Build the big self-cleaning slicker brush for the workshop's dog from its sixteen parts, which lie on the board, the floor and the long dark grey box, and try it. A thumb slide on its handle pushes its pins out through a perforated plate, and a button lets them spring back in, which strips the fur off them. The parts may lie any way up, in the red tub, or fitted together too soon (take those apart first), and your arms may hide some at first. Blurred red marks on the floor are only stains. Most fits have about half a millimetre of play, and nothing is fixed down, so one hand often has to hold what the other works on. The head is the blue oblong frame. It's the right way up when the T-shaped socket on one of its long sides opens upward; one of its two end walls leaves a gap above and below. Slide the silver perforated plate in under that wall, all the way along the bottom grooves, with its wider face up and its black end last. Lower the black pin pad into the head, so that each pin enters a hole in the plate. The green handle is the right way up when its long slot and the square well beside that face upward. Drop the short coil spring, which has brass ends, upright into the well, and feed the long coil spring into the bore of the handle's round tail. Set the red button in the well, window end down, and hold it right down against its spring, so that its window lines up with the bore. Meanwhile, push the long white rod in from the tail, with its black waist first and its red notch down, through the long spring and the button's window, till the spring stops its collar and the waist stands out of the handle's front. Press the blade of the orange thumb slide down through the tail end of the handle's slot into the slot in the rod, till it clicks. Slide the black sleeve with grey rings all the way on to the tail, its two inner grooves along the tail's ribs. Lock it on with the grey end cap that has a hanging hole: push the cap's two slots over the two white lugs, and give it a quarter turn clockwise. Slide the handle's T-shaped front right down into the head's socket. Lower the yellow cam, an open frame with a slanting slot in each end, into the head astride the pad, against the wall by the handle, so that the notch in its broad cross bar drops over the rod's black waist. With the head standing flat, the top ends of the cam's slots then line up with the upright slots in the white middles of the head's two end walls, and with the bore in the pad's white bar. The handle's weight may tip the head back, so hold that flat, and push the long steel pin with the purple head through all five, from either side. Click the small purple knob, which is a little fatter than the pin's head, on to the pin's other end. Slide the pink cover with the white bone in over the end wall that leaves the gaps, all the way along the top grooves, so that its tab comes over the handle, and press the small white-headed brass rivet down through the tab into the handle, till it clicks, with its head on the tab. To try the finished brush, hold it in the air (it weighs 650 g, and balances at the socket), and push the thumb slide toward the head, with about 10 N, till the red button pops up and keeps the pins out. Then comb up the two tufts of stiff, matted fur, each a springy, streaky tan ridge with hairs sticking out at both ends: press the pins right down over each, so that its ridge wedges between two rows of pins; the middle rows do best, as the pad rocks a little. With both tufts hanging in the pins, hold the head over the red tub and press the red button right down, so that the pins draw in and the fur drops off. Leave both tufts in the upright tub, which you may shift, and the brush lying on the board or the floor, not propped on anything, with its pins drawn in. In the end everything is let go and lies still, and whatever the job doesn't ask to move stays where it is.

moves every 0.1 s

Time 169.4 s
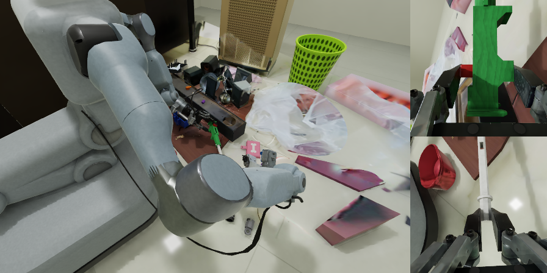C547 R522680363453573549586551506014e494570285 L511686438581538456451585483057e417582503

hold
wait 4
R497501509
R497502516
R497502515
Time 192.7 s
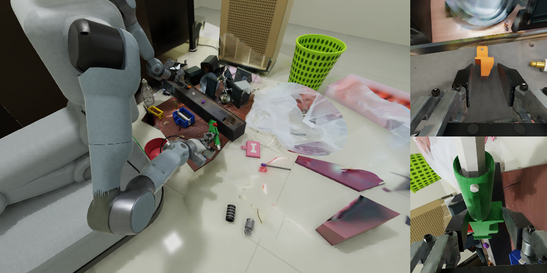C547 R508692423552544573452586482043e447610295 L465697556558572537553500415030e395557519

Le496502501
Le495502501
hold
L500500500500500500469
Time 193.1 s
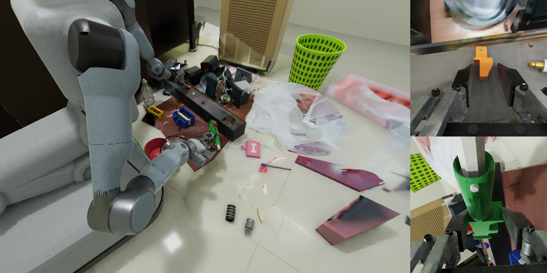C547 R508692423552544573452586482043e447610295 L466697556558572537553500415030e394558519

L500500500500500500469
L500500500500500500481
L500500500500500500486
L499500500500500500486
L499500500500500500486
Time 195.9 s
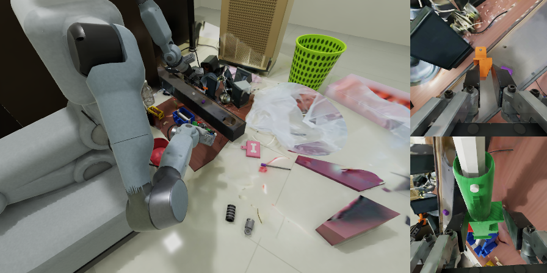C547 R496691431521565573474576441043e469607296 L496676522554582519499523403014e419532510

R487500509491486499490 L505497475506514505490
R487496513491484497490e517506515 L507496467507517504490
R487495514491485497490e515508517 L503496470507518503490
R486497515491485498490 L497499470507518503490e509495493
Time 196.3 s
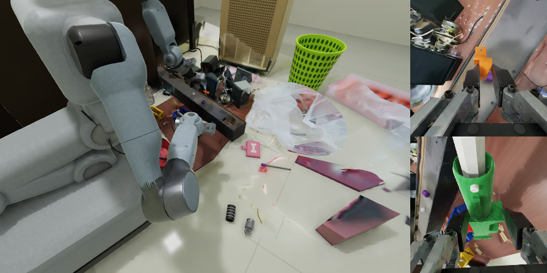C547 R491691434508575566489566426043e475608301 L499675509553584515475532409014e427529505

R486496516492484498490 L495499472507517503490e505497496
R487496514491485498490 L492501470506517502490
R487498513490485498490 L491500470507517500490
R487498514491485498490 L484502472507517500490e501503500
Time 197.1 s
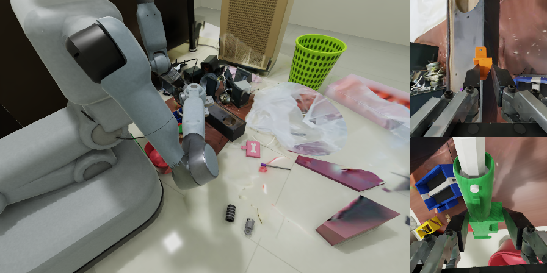C547 R479689445486590541530543415043e488616326 L490676484560580503436550442014e430530503

R489499513491486498490 L469508476504516497490e490515510
R495500509495491498490 L476508486503510499490e485513514
R493501506495492499490 L476507489502507499490
R493502505492490499490 L474506485502511496490
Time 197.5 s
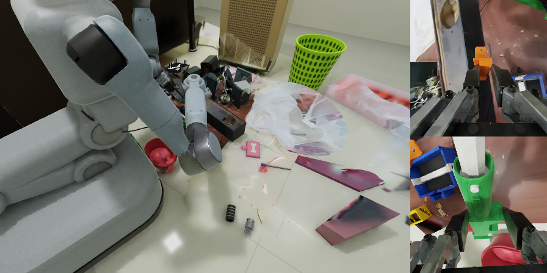C547 R474688449482595527546533417043e492617340 L480677474564577494428557459014e427536506

R491499509493490499490e522489533 L466510486502511498490e491517508
R498500506497495499490e525485519 L465511490502509498490e486518511
R505502501 L471508492502508497490
R505503496 L472509492501507499490
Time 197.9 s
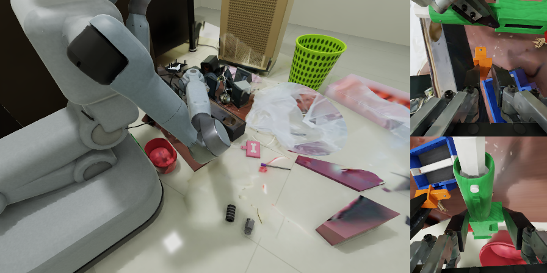C547 R473687452481595522552529420043e498614347 L468680469566574488426561470014e424542509

R502502498e513490502 L479507494501505499490
R502501498e515488503 L483506496501504499490e488511507
R505501498 L489504498e486507508
R503501498 L497504498
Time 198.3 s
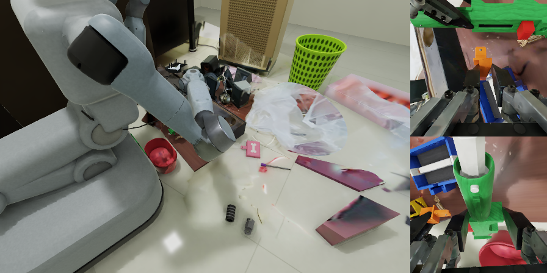C547 R473687451481596522552529420043e502611348 L461682466566573484425562475014e420546511

L503503493500501499490
R501501499e510491503 L502503492
R501501499e512490503 L502503493
R504501499 L502503493501501499490e496506502
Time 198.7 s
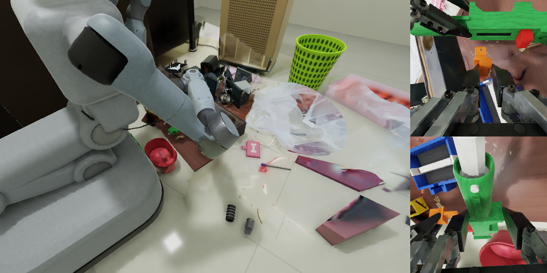C547 R473687451481596522552529420043e504609349 L462683463567573483426563477014e421548510

R502501499 L502503493e496507502
R502501499 L501503495
R502501499 L501502497
R502501499e505496501
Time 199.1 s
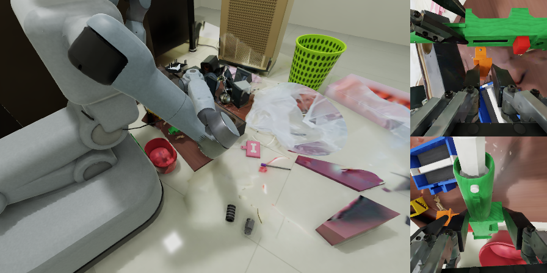C547 R473687451481596522552529420043e505608349 L462684461567573483426563477014e420550511

R502501499e505496501
R503501499
R502501499
R502501499
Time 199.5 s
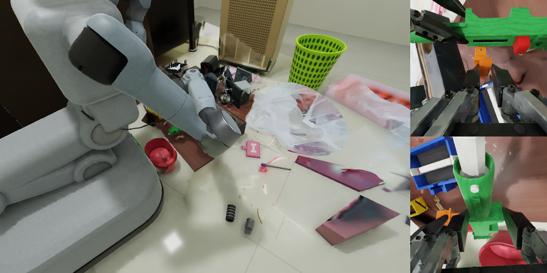C547 R473687451481596522552529420043e506607349 L462684461567573484426563477014e420550511

hold
hold
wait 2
L501500498
L502500495
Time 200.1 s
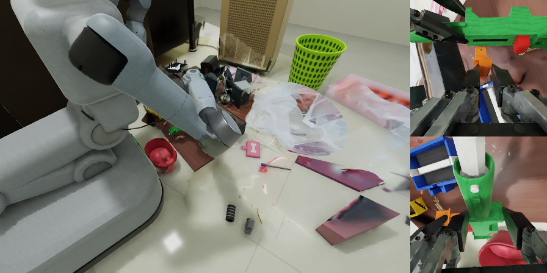C547 R473688451481596522552529419043e506607349 L462684461567573484426563477014e420550511

L502499495
L500499497
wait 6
L501501499
L502501498
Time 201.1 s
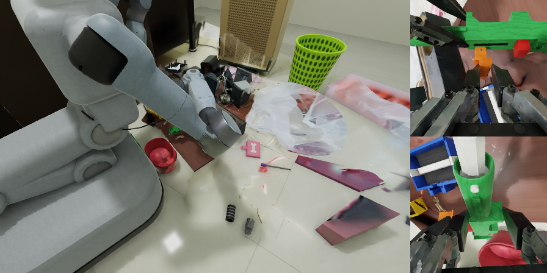C547 R473688451481596522552529419043e506607349 L463684460567572484426563477014e420551510

L502501497
L502502496
L502502496
L503502496
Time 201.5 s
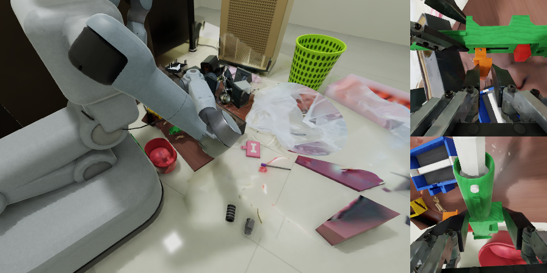C547 R473688451481596522552529419043e506607349 L464685459567572484426563477014e421551510

L502501498
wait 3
L501500500
L502499500
L503499499
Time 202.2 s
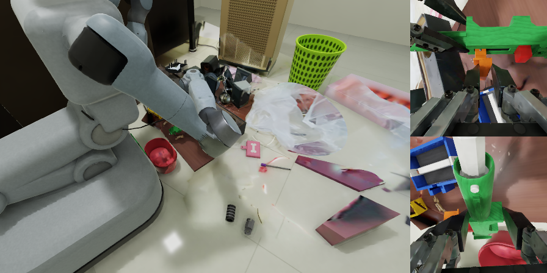C547 R473688451481596522552529419043e506607349 L464685459567573484426563477014e421551510

L503500497
L503501496
L503500495
L503501495
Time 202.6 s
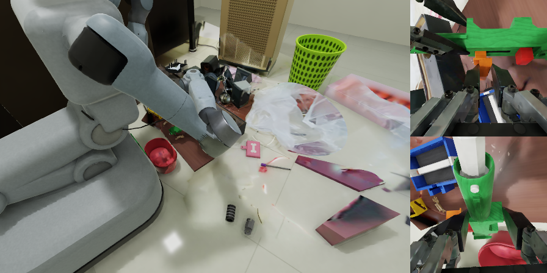C547 R473688451481596522552529419043e506607349 L465685458567573484426563477014e422552509

L503501494
L503501494
L503501494
L503501494
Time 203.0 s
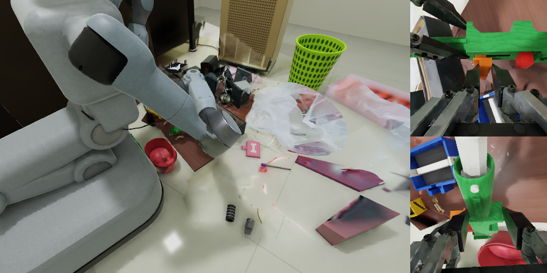C547 R474688451481596522552529419043e506607349 L466686456567573484426563477014e423553509

L504501494
L500502496
L497502498
L497502499
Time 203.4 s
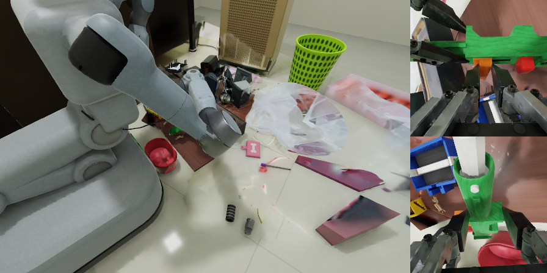C547 R474688451481596522552529419043e506607349 L466686455567572484426563477014e423554509

L498501499
L498501499
L498501499e495501503
L498501499e495501503
L498501499
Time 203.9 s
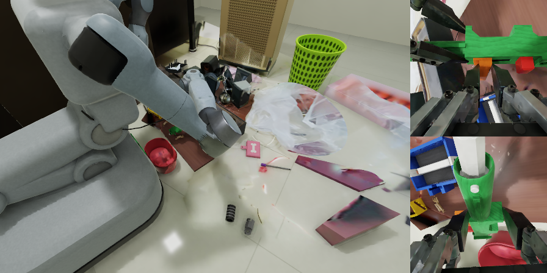C547 R473688451481596522552529419043e506607349 L466686455567572484426564477014e422554509

L499501499
L499501499
L499501499
L499501499
L499501499
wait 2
L499500499500500500514
L499500499500500500514
L499500499500500500512
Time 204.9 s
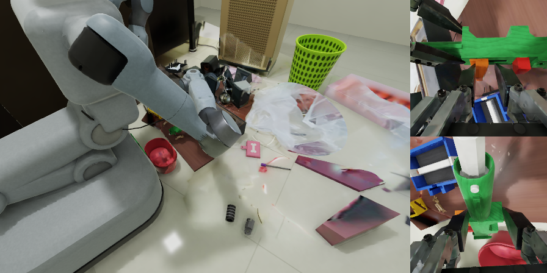C547 R473688451481596522551529419043e506607349 L465687455567573484426563477025e422555509

hold
L502498500
L502498500
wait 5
R506499489507502498490 L492489500498500501500
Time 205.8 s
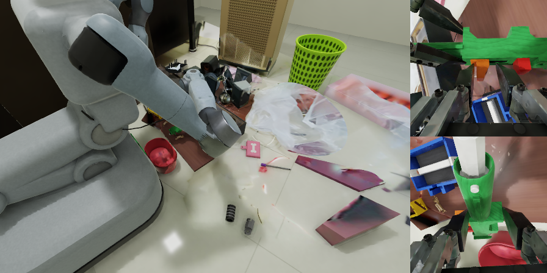C547 R474687451482595525551531420043e506607346 L465686455567572483426563477027e421554510

R512498479514504497490 L483477500495499502500
R514499469515505497490 L490482493489497504520
R513499469515505497490 L504493487485495506520
R512499470515505497490 L515496485484495505514
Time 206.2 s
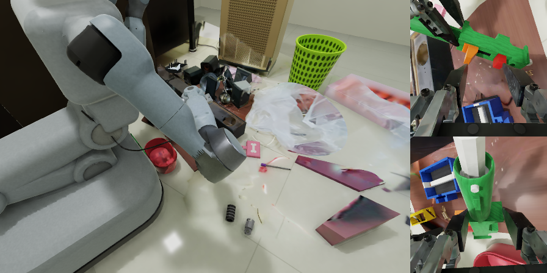C547 R480686442489587548548547426043e505600322 L464680450563573473424553463045e418547512

R513500469515505497490 L517496486484495505500
R513500469515505497490e485476448 L516497487484494505500
R514501468514505497490e484475454 L517496486484494505500
R513502468514506497490 L516497485484495505500
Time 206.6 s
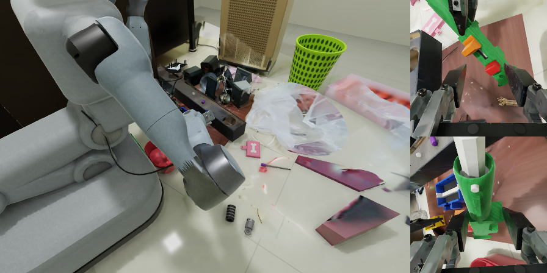C547 R486684433497572569546562437043e500590303 L470678444560569460424535446047e417546512

R515502468515506497490 L516497485484495505500
R515505466514505497490 L516498486484495506500
R517507465513505496490 L516498485484495505500
R516506467513505496490 L516498486485495505500
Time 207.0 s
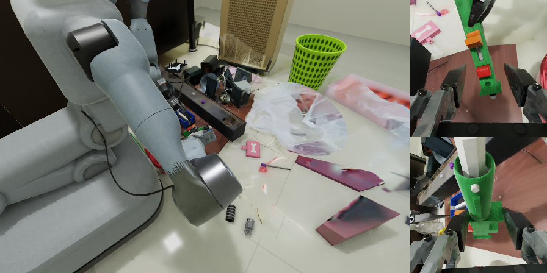C547 R492682423506553585545575451043e496583293 L477677437558563448426513434047e417549512

R514507470511505497490 L513499488487495505500
R511508476507504498490 L511499492490497503500
R506507485502502498490 L508504492494498501500e492514502
R503504493 L507507494e493515502
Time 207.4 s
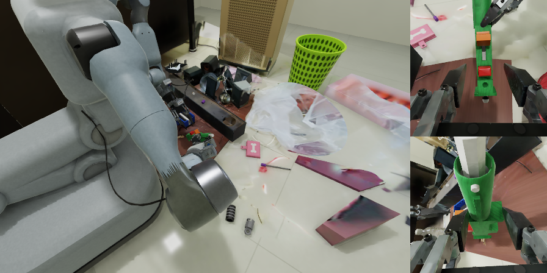C547 R495684416510544589544578456043e494582291 L481676434558558443428503431047e416553513

R502502497 L505507494498499501500
R502502498 L505505496
R502502498 L505505497
R502502497 L504505496499500501500
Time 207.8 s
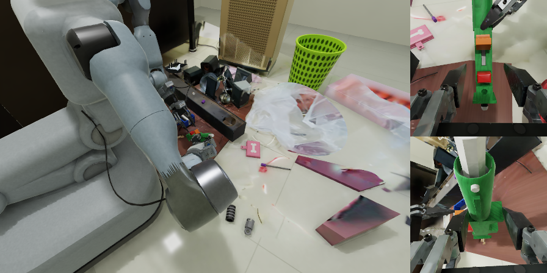C547 R495684416510544589545578456043e494582291 L484678431558557442429501430047e416557512

R501502497 L503505497e495509501
R501502498 L504505497499499501500e493510502
R502502498 L502503499
R502502498 L500502501
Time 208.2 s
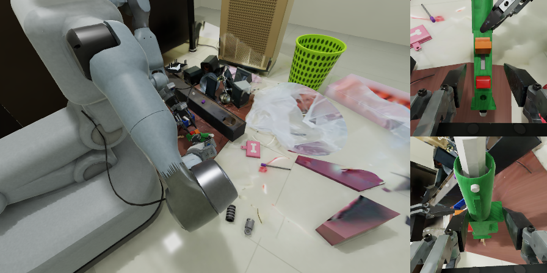C547 R495684416510544589545578456043e494582291 L485679429558557441429499430047e415560512

R501502497 L499502502
R501502498 L499502502
R501502498 L499502502
R501502498 L499502502
R502502498 L499502502
R502502498 L499502502
R501501498 L499501501
R501501498
R501501498
R501501498
R501501498
R501501498
R501501498
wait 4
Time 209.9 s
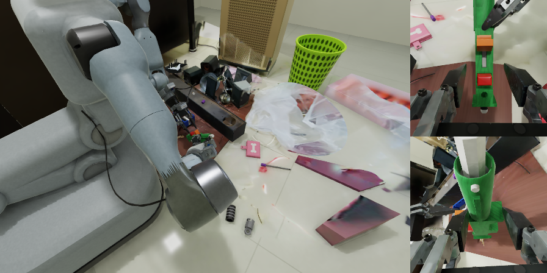C547 R496684416511545589545578456043e494582291 L485680430558557441429499429047e415560512

hold
L505505496
L509510491
L508506492
L508505494
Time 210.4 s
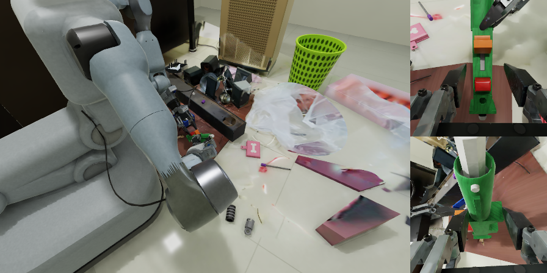C547 R496684416511545589545578456043e494582291 L487683427557557441429499430047e417563510

L509507495
L509506493
L506503496
L505502497
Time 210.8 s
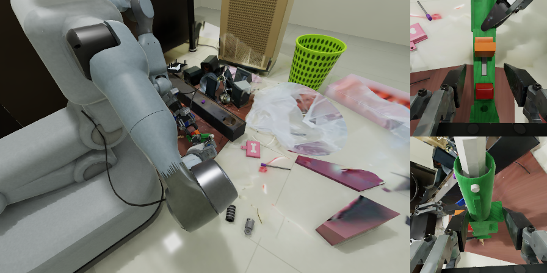C547 R496684416511545589545578456043e494582291 L489684426557557441429499430047e419565509

L506504497
L507504495
L507504495
L506504495e500508498
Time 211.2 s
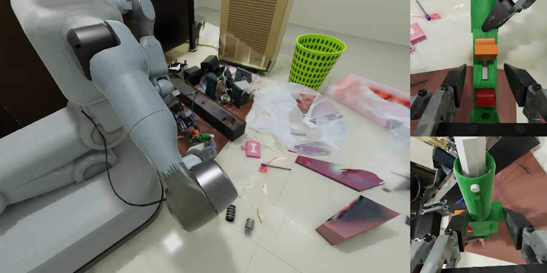C547 R496684416511545589545578456043e494582291 L491686424557557441429499430047e420567507

L505502497e498506499
L503500499
L502499500
hold
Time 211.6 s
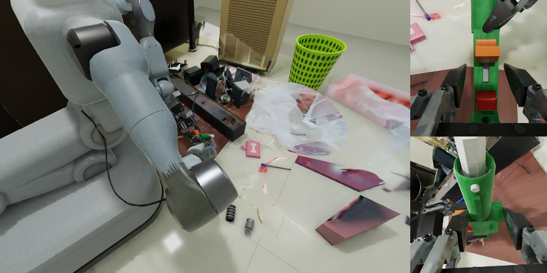C547 R496684416511545589545578456043e494582291 L491687423557557441429499429047e420568507

hold
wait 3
L501500500501500499460
L501500500501500499460
L499500499500500500464
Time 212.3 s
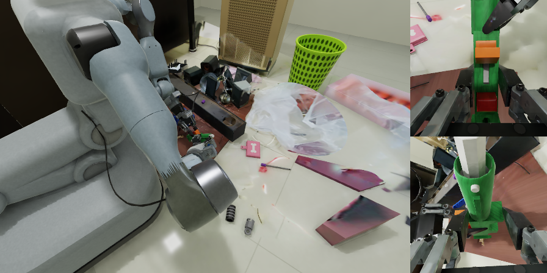C547 R496684416511545589545577456043e494582291 L492687423558557442429500429025e420568507

L500500500500500500475
L500501500500500500475
L500501500500500500475
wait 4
R500500501500500501527
